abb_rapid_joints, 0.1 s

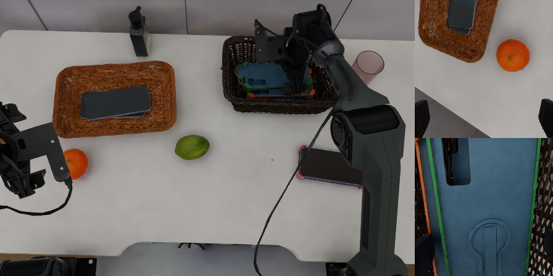R joints 12 139 -119 -3 66 -81, 502 -197 63, 11 2 -99, 99 10 11, 99. L joints 6 59 -46 0 58 75, 227 328 241, 41 5 -91, -85 -33 -40, 99. Camera 3 1 907, 35 0 -94, 2 -100 1
T_ROB_R: MoveAbsJ [11.9,139.1,-118.8,-2.7,65.9,-80.8], vmax, fine, tool0;
T_ROB_R: g_MoveTo 98.9;
T_ROB_L: MoveAbsJ [5.8,58.5,-45.7,0.3,58.1,75.4], vmax, fine, tool0;
T_ROB_L: g_MoveTo 98.9;

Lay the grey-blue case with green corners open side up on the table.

T_ROB_R: MoveAbsJ [11.2,140.7,-120.9,-2.4,67.2,-81.0], vmax, fine, tool0;
T_ROB_R: g_MoveTo 99.4;
T_ROB_L: g_MoveTo 99.5;
